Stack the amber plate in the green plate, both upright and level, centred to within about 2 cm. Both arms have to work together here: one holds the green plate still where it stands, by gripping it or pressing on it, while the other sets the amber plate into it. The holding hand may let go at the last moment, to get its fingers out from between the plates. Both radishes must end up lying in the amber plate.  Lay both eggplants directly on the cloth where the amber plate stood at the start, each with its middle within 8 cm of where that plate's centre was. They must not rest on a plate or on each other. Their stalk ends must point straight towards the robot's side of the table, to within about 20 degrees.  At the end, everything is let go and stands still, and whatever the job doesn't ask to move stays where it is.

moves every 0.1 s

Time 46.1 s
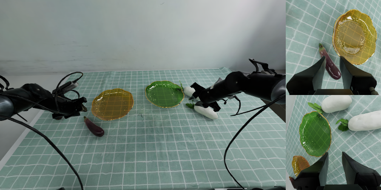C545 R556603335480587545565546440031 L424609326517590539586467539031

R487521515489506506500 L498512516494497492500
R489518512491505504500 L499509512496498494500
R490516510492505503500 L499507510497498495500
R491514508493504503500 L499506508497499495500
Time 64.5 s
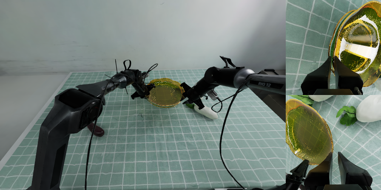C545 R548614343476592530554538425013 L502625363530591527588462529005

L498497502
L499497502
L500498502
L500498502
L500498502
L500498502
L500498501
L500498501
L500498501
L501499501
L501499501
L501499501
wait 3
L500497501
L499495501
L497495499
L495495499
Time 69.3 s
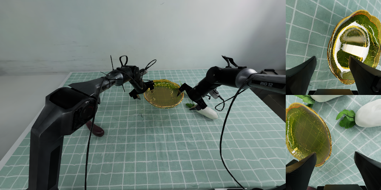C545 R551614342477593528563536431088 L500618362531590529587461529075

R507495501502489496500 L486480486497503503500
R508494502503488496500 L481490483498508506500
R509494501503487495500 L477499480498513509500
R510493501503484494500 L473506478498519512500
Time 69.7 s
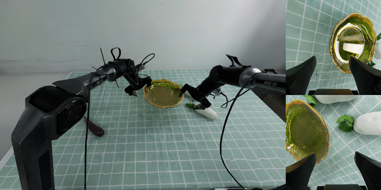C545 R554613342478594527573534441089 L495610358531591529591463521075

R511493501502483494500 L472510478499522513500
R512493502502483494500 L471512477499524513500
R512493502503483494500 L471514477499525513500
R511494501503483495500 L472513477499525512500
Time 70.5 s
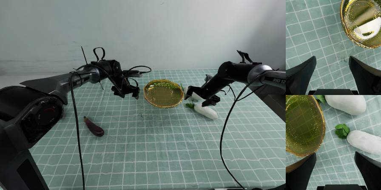C545 R562611341479595523593526474089 L479611348522595521594485469075

R511495502502483495500 L473512476497526510500
R511496501502483495500 L474512476497526510500
R512498501502483495500 L474512476496526510500
R512498501502483495500 L474512475496526509500
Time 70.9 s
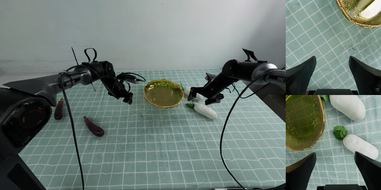C545 R566610341480596521597522492089 L471611343519597517583493445075

R512498502502483495500 L473512475496526509500
R512499502502483495500 L472511475496526509500
R512501501502483495500 L473511475496526508500
R512502501501483495500 L473510475495526508500
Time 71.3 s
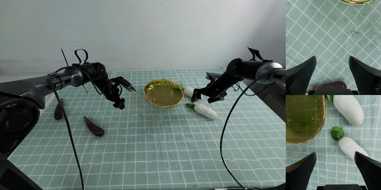C545 R570610341481596520598517510089 L463612338516598513565500424075

R512503501501483495500 L472510475495526508500
R512504501501483495500 L473509474494527508500
R512505501500482495500 L472509473494527508500
R512506501500482495500 L472509473494527508500
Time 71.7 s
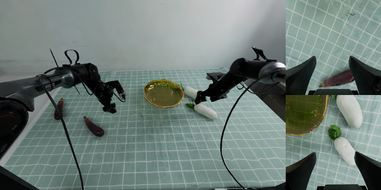C545 R574610340483597519595512529089 L455612333513599510542503409075

R512506501500483495500 L472509473494527508500
R512507501500483496500 L472509474494527507500
R512507501500483496500 L471509473493527507500
R512507501500482496500 L471509473493528506500
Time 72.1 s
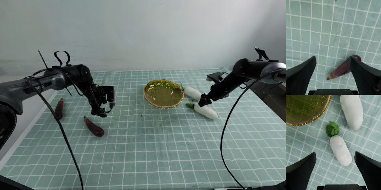C545 R577612340484597517589507544089 L448612329509599507519505402075

R512508501500483496500 L472510473492528506500
R511508501500483496500 L473511473492527505500
R510508501500485497500 L476512474492524505500
R508507501499488498500 L481511477492519504500
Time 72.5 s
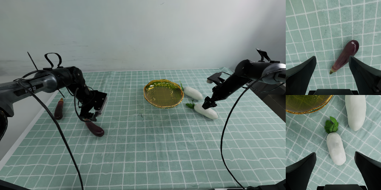C545 R581613339485598515579503561089 L439613324505600503488504401075

R506505502499491498500 L484511479492516503500
R504505502499493499500 L486511480492514503500
R504504502499494499500 L487510480492512503500
R503505501499495499500 L488510481493511502500
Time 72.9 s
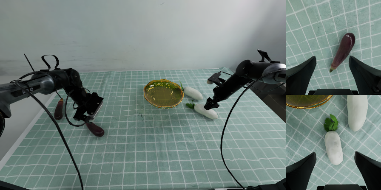C545 R583614340486598514574501567089 L435614322503600501475502403075

R503504501499496499500 L489510481493510502500
R502504501 L492509483493508502500
R502504501499497500500 L492508484493507502500
R502505501499497500500 L491509484493508502500
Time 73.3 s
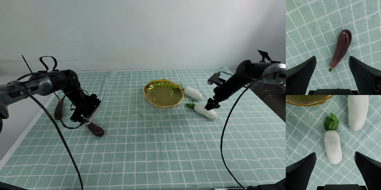C545 R584614339486598514572500570089 L433615320502600500468501405075

R502505501 L492508485493507501500
R501504501 L494508486493505501500
R500504501 L496507487493503501500
R500504501 L497507487493502501500
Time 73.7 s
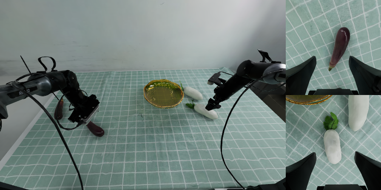C545 R584614339486598514571500571089 L432615320502600500465501406075

R500504501 L497507487493502501500
R500502502 L497507487493502501500
R500501502 L498507488494502501500
R499500501 L499506492496501500500
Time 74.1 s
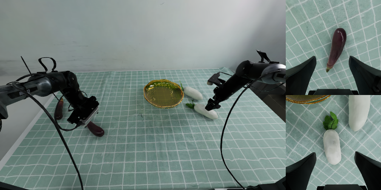C545 R584615340486598513571501571089 L432616317501600496464497407075

L499504496
L500502498
hold
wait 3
R499508498500498500508 L502509497500501500509
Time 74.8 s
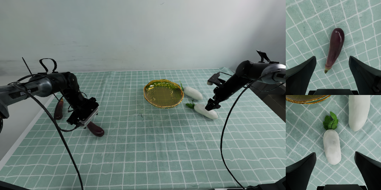C545 R584615340486598513571501571091 L431617316501600494463495407078

R498517496500497501508 L503517493500502501509
R497526495500497501500 L504524494501502501505
R496528498 L504525498
R496526500 L503523501503502501500
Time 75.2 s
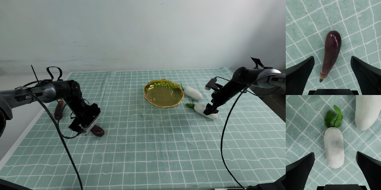C545 R584623338486598511568502573097 L432624312501600492463493408084

R496521501501499501500 L503519502503501500500
R496517501 L503515503503501500500
R497513501 L503511503
R497511501 L503509504
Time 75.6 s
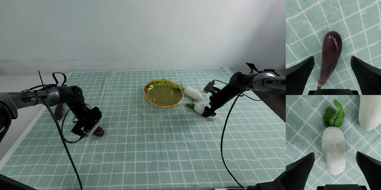C545 R584627339485598511567502574097 L432629312500600493462493408084

R496511501 L503509504
R496511500 L503509504
R496511500 L503509504
R496510500 L504508504
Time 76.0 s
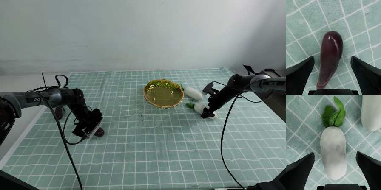C545 R583630339485598511567502574097 L432632311500600493462493408084

R496508500 L504506504
R497505500 L504503504
R497503500 L504501504
R497502499 L504500504
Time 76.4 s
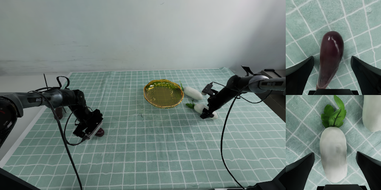C545 R583631339485598511567502574097 L432633311500600493462493408084

R497502499 L504500504
R497502499 L503500504
R498502500 L503500503
L502500502
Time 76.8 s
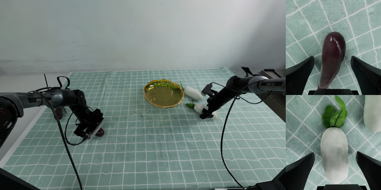C545 R582632339485598512568502574097 L433633312500600494461495408084

hold
hold
hold
hold
R500500500500500500460 L500500500500500500460
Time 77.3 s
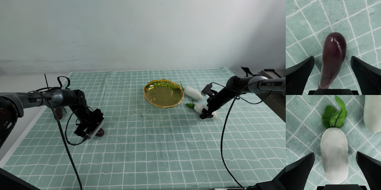C545 R582632339485598512568502574097 L433633312500600495461495408084

R500500500500500500460 L500500500500500500460
R500500500500500500460 L500500500500500500460
R500500500500500500460 L500500500500500500460
R500500500500500500460 L500500500500500500460
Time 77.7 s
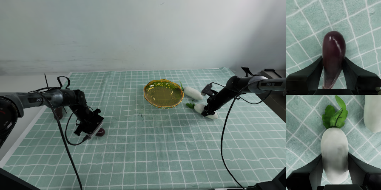C545 R582632339485598512568502574048 L433633312500600495461495408041

R500500500500500500460 L500500500500500500460
R500500500500500500460 L500500500500500500460
R500500500500500500460 L500500500500500500461
R500498500 L500492500
R500496500 L500483500
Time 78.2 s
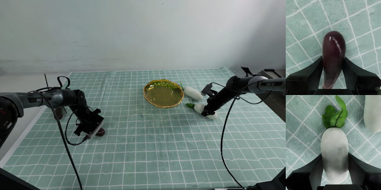C545 R582632339485598512568502574048 L433633312500600494461495408041

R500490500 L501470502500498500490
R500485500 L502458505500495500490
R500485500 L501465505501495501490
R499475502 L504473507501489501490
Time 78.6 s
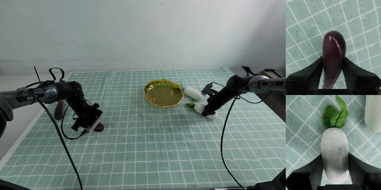C545 R582631338484598511567503574048 L434624313501600494464495407041

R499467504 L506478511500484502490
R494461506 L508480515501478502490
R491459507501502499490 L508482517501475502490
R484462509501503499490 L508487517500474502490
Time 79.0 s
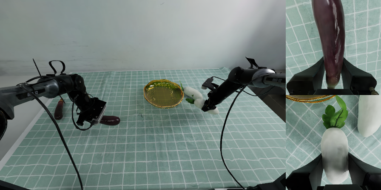C545 R579621340483598511568503573048 L438618318502600496487497401021

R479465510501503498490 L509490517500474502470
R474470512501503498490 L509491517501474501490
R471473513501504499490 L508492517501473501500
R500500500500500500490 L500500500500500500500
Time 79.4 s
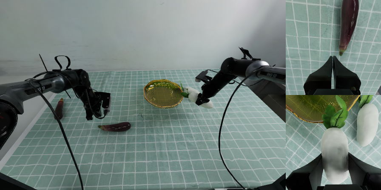C545 R570614344484598512570503572048 L441616323502600498514497401000

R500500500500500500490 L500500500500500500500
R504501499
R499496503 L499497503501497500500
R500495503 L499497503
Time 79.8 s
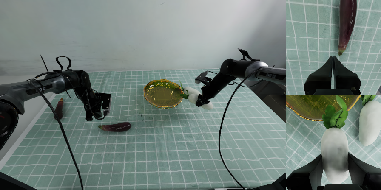C545 R570615343484598510569504572048 L441617322502600497511496401000

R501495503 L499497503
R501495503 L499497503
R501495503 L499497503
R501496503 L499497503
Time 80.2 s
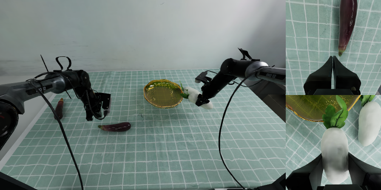C545 R570615343484598511569503572048 L441617322502600497512497401000

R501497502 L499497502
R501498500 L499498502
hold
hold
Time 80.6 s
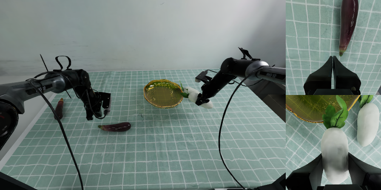C545 R570614344484598512570503572048 L441617323502600497512497401000

hold
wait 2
R494496503 L501499499500500500540
R487493506500501500490 L502498499500500500540
R475489511500503500490 L505497498500500500540
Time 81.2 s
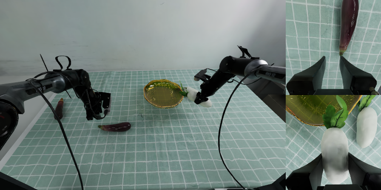C545 R569613345484598513570502571048 L441617323502600497512497401031

R467490514500504500490 L507495497500500500540
R465492514499505499490 L508494496500500499536
R464497515499505499490 L510494495500500499521
R463500516500505499490 L512494495500500499506
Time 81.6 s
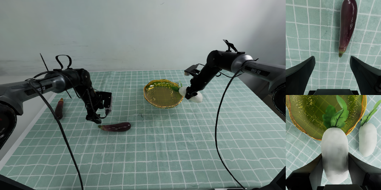C545 R557608349485598514573502568048 L443616323502600498513498401080

R462502516500505499490 L515494494
R473503511500504500490 L512495494
R473504512500504500490 L513496494500500499500
R469505514501504500490 L515496494
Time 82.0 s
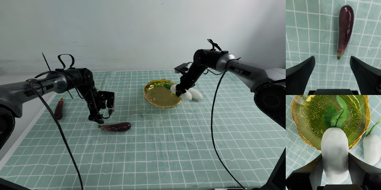C545 R544608354485598516576501564048 L447614322502600499513498401081

R464505518502505500490 L518496492500500498500
R471505512501504500490 L514497493
R472508512501504500490 L514499492
R470511514501504500490 L516502491500499498500
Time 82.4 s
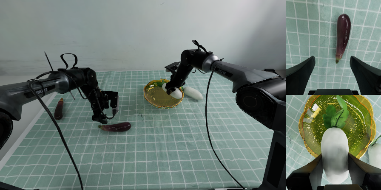C545 R533609359485597518579500561048 L451613321504600499514499401081

R466513517502505500490 L518502490
R469521514500504499490 L518504491
R477525510499503499490 L517504493
R485526507498502499490 L514504494500500498500
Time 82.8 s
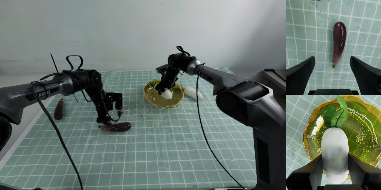C545 R524614363486597519581500558048 L456614319505600499514498401081

R492520505 L510504495
R496516505499501499490 L508504495
R498515504 L507504495
R499514503499500499490 L507504496
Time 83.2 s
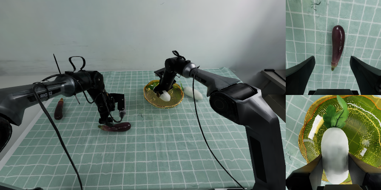C545 R522620364487598517582501557047 L459614318506600499514498401081

R500514503 L506504496
R500513503 L505504496500499499500
R499512503500500499490 L505504496
R499509503 L504504496
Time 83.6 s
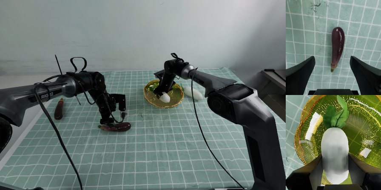C545 R522623364488598515582501557047 L460615318506600499515498401081

R500510502 L504504496
R499509503 L505504496
R499508503 L504503496
R500508502 L503503497
